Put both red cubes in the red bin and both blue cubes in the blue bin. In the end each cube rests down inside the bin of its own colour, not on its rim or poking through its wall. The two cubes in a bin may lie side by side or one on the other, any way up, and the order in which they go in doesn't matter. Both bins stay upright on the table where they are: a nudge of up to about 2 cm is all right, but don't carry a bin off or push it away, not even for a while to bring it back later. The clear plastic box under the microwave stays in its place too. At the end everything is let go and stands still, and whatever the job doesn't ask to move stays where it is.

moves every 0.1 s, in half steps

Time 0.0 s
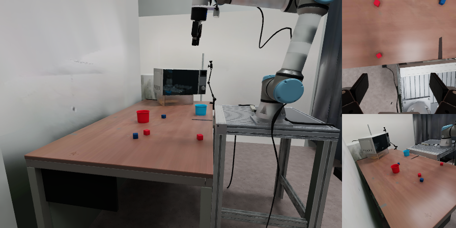C514 R530482510492599513526489596087

R502516496500500500465
R502532493500500500466
R506574483499496499466
R508602476499492499481
R511634468497484497495
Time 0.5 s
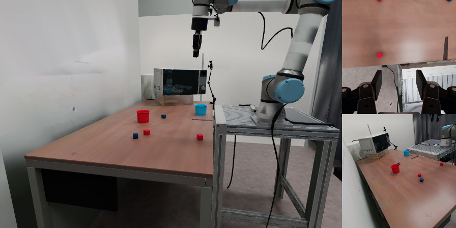C514 R531496506492599513523489597052

R509642466496480496500
R511650465495472494500
R511650465493470493500
R511650465493466493500
R509650466493466493500
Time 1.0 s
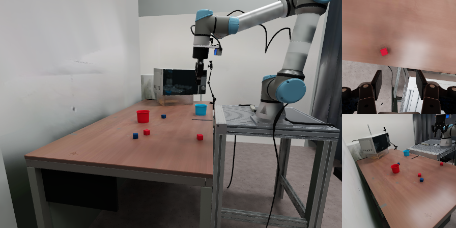C514 R533530499495600507501493600052

R509652466493466493500
R511652465493468493500
R511652465493472493500
R512650466495474494500
R511642471496480496500
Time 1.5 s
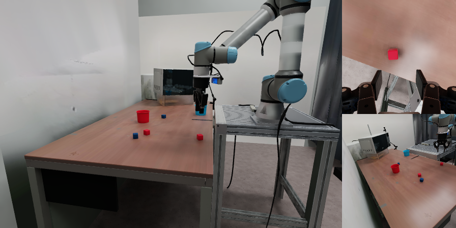C514 R536564491499600501477499597052

R509634472497486497500
R505598482499494499500
R505568487
R502526496
R503512497
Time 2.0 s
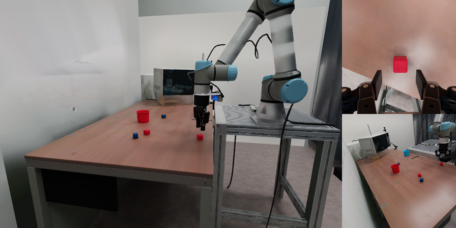C514 R537581488500600500473500596052

hold
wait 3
R499516501
R497532503
R499550501
R500554503
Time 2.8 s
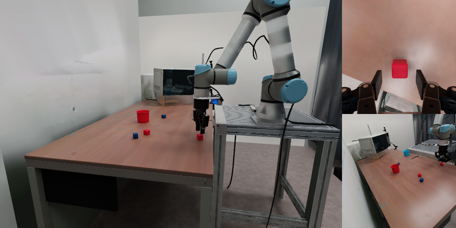C514 R536587488499600500473500596052

R501550501
R501540501
R500520500499500499460
R500506500499500499460
R500498500500500500460
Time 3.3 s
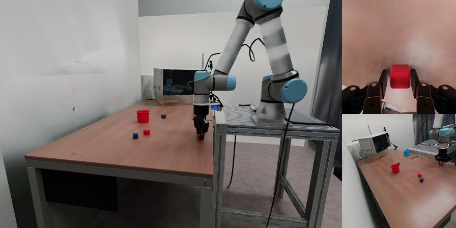C514 R537593488500600500473500596037

R497498500500500500462
R499500501500500500473
R499500501500500500473
R499500501500500500473
R500486500
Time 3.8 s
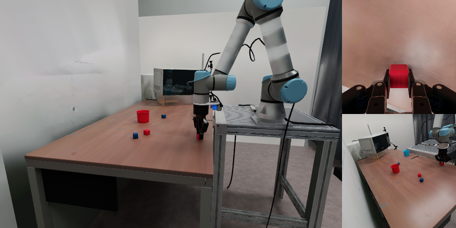C514 R537593488500600500473500596026

R501472501
R486452511
R475442523
R446440551
R429442573
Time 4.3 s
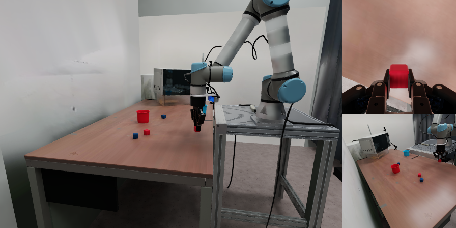C514 R531582494501600500473500596026

R408452592
R404458596
R399468600
R399472603
R399478603
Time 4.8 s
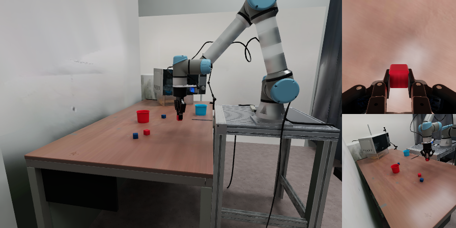C514 R509573516500600500473500596026

R399480603
R399484603
R398484604
R398488604
R398490604
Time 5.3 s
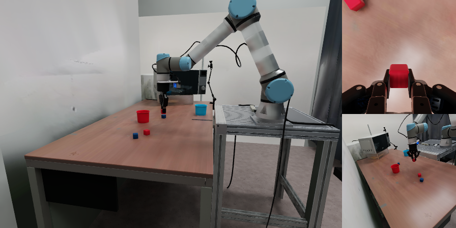C514 R486570540500600500473500596026

R401494605
R399494603
R398498604
R398500604
R406506599
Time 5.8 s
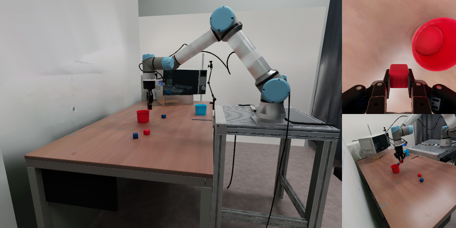C514 R463569563500600500473500596026

R414508589
R440514562
R462516541
R488514517
R494506508
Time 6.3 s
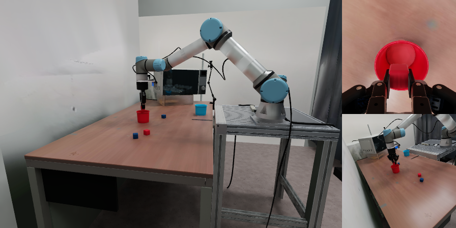C514 R452571574500600500473500596026

hold
hold
R497514503
R494526505
R494548505
R497558503
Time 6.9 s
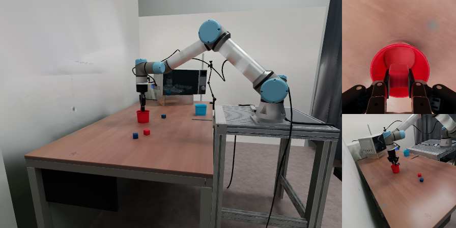C514 R451577575500600500473500596026

R500558500
R501550499
R500534500
R501528499
R500514500500500500514
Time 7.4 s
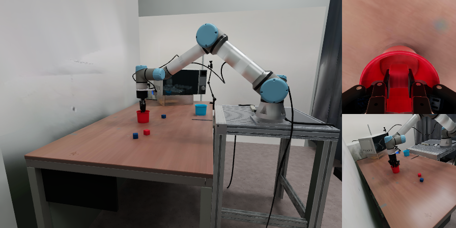C514 R451585575500600500473500596026

R501508499500500500508
R500502500500500500508
R500502500
hold
hold
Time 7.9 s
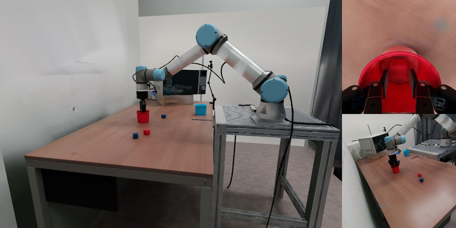C514 R451586575500600500473500596034

R500486500
R500472500
R501440499
R500416497
R505412473501496501518
R507424452501492501518
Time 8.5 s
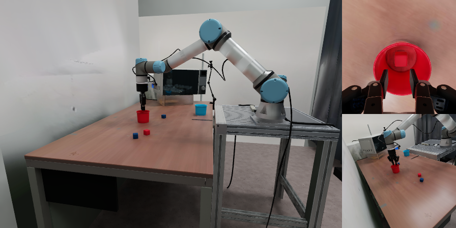C514 R452574574500600500473500596034

R518450411500484500518
R525466389500476500506
R531488364500468500500
R528498358500462500500
R530516357500458500500
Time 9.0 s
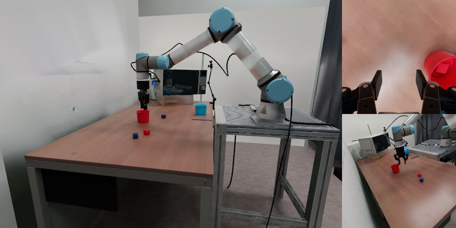C514 R458568545501600500452500587052

R530522359500456500500
R530534362500460500500
R530540362500464500500
R526550376500474500500
R526554390500480500500
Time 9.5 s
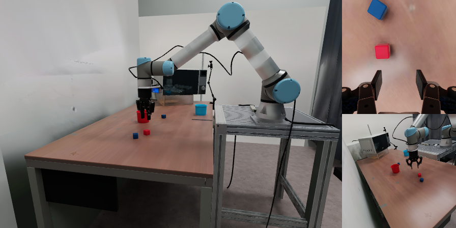C514 R464576518501600500430500572052

R515548431500490500500
R511542459
R503522486
R503510492
hold
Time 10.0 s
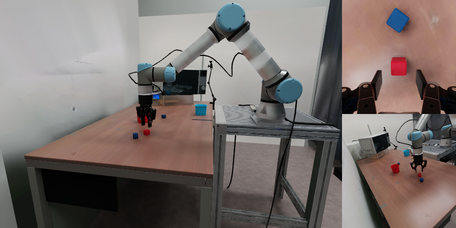C514 R466583508500600500427500568052

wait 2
R501514499
R500526500
R500540500
R500544500
R500540500
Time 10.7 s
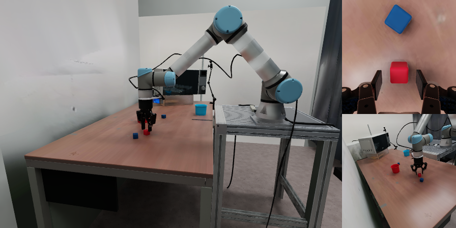C514 R466589508501600500427500568052

R500532500
R500516500500500500460
R500506500500500500460
R500498500500500500460
R500498500500500500462
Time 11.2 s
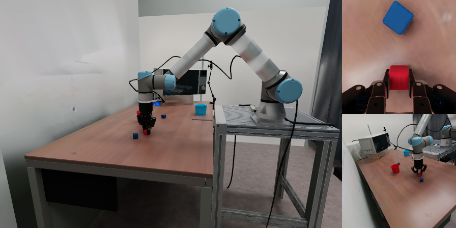C514 R466593508501600500427500568027

R500498500500500500472
R500498500500500500472
R500484500500500500473
R500470500
R495442515
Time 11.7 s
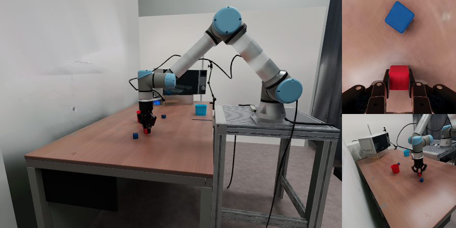C514 R467592508501600500427501568027

R491426531
R481418573
R474424601
R468436629
R468446635
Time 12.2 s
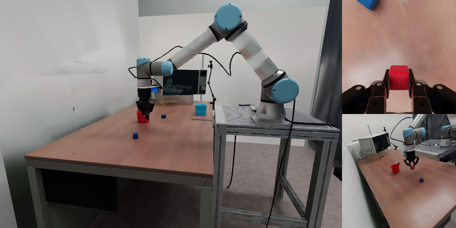C514 R463576524501600500427501568027

R469458642
R469466645
R469478645
R467484646
R471494635
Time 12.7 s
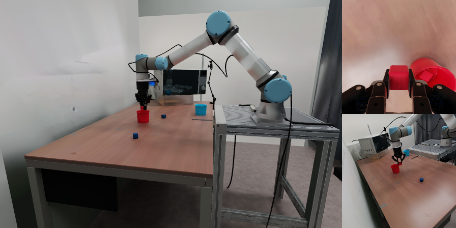C514 R455569559501600500427501568027

R474500627
R482510589
R488516558
R495512524
R495504513
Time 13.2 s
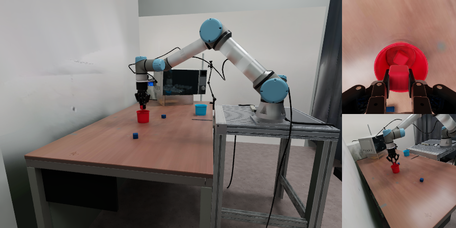C514 R452571574501600500427501568027

R498498504
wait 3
R500510503
R499520501
R499540501
R503554500
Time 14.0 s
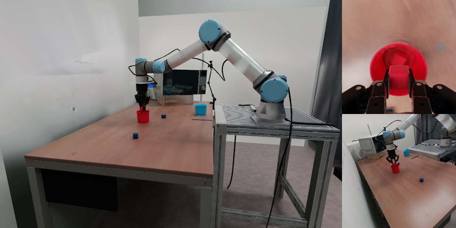C514 R451574575500600500427500568027

R503552500
R503544500
R501530499
R501526499
R501514499500500500514
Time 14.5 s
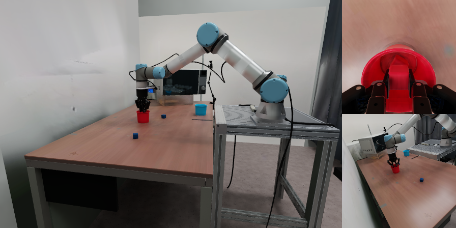C514 R451583575500600500427500568027

R501508499500500500508
R501502499500500500508
hold
hold
hold
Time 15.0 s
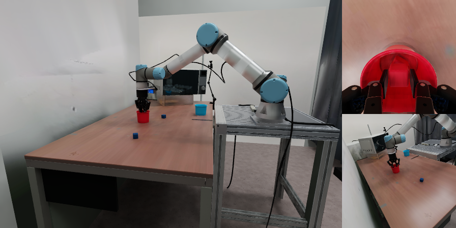C514 R451584575500600500427500568035

R501484499
R501466499
R500440497
R497426497
R498436460501504501517
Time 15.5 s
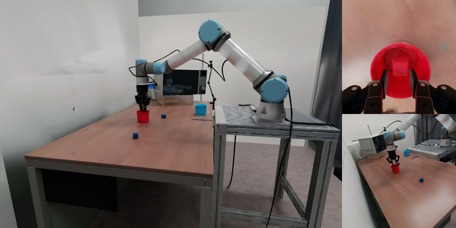C514 R452574574501600500427500569035

R499452424501506501517
R501476376500516500517
R501486356499524501506
R502500342499536501500
R502506342500542500500
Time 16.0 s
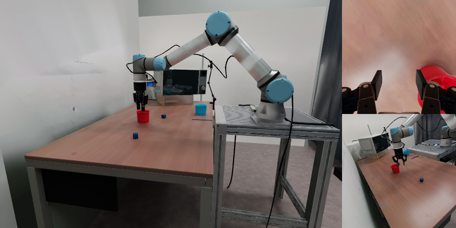C514 R452570545500600500441500580052

R502514342500546500500
R502518342500546500500
R503524343501542501500
R500528343500540500500
R503542354500530500500
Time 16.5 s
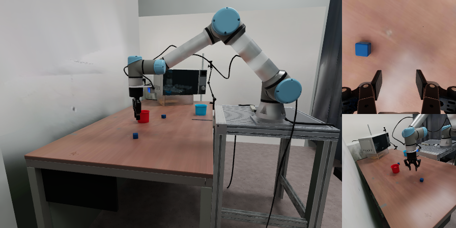C514 R453574513500600501468500595052

R503548366500522500500
R501544408500510500500
R502542443
R498522480
R499510490
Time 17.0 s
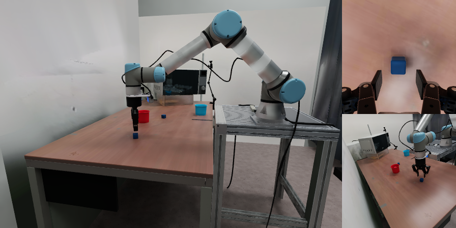C514 R453584494501600500478500597052

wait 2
R499512499
R497526497
R499542499
R500546497
R501542499
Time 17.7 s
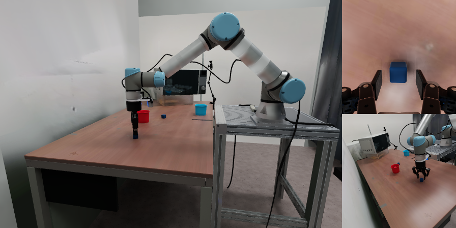C514 R453590494500600500478500597052

R501534499
R501518499500500500460
R501506499500500500460
R501500499500500500460
R501500499500500500462
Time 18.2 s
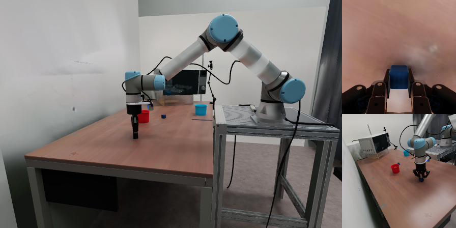C514 R453593494500600500478500598026

R500500497500500500473
R500500497500500500473
R500484500500500500473
R500470500
R512450516
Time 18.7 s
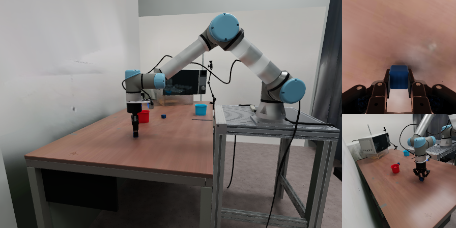C514 R454590494501600500478500598026

R522442532
R550442568
R567448591
R584454613
R586458617
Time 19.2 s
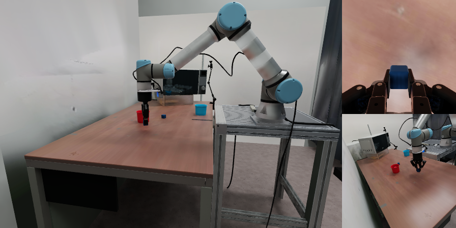C514 R467578511501600500478500597026

R590466622
R590470622
R591474620
R591474620
R590478622
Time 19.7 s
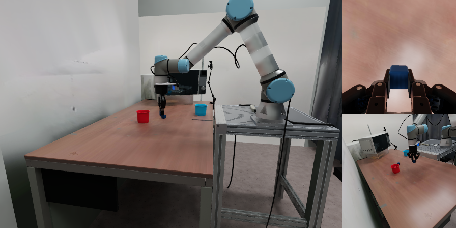C514 R488572538501600500478500597026

R591480623
R591482623
R593482622
R593484622
R594486623
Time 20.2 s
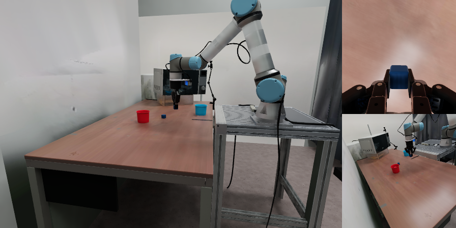C514 R507569563501600500478500597026

R593488624
R591490623
R593492622
R593494622
R594496623
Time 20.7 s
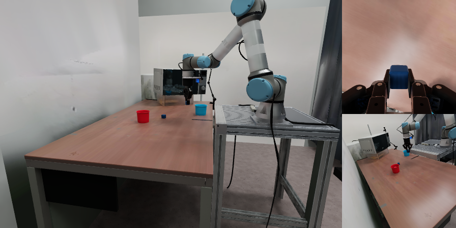C514 R530567594501600500478500597026

R593498622
R594500623
R594502623
R587510616
R582516607
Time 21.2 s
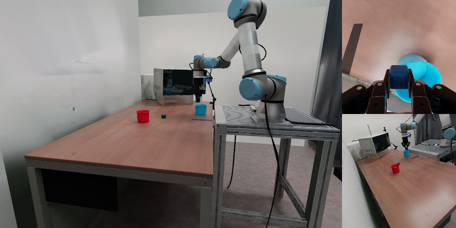C514 R551568621500600500478500597026

R554522575
R535522549
R512514519
R507506510
hold
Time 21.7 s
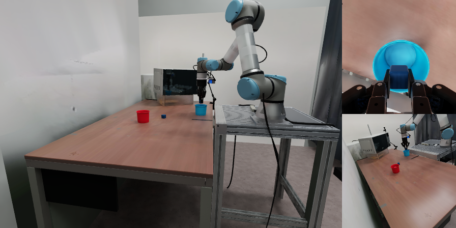C514 R557571629500600500478500597026

hold
R498514504
R500526506
R500548506
R501560501
R501560499
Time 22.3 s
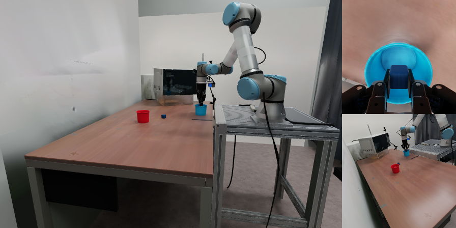C514 R557579630500600501478500597026

R501550499
R501534499
R500526500
R500514500500500500514
R500508500500500500508
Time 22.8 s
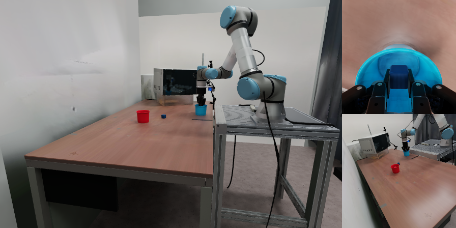C514 R557586630500600501478500597028

R501502499500500500508
hold
hold
hold
hold
R500484500
